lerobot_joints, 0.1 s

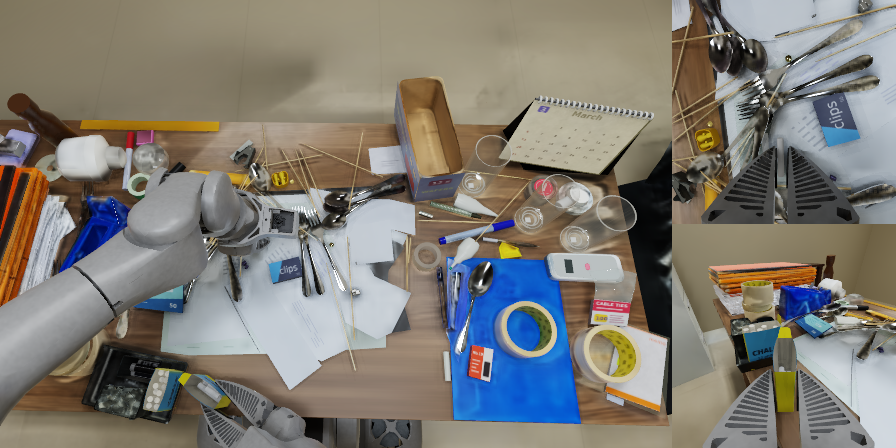R joints -95 -36 -36 -128 14 -33 15, 381 125 48, 44 77 -47, 86 -50 0, 30. L joints 0 10 114 -49 -30 29 -50, 669 77 21, 21 -6 -98, -98 6 -21, 14. Camera 404 -78 812, 34 2 -94, 3 -100 -1
{"right_j1.pos": -95.2, "right_j2.pos": -36.0, "right_j3.pos": -35.6, "right_j4.pos": -127.9, "right_j5.pos": 14.4, "right_j6.pos": -32.9, "right_j7.pos": 14.6, "right_grip.pos": 25, "left_j1.pos": 0.2, "left_j2.pos": 10.0, "left_j3.pos": 114.4, "left_j4.pos": -48.9, "left_j5.pos": -29.8, "left_j6.pos": 29.1, "left_j7.pos": -49.8, "left_grip.pos": 11}

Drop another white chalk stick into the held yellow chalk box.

{"right_j1.pos": -95.2, "right_j2.pos": -36.0, "right_j3.pos": -35.6, "right_j4.pos": -127.9, "right_j5.pos": 14.4, "right_j6.pos": -32.9, "right_j7.pos": 14.6, "right_grip.pos": 24, "left_j1.pos": -0.1, "left_j2.pos": 10.8, "left_j3.pos": 114.3, "left_j4.pos": -50.4, "left_j5.pos": -30.2, "left_j6.pos": 30.0, "left_j7.pos": -49.5, "left_grip.pos": 12}
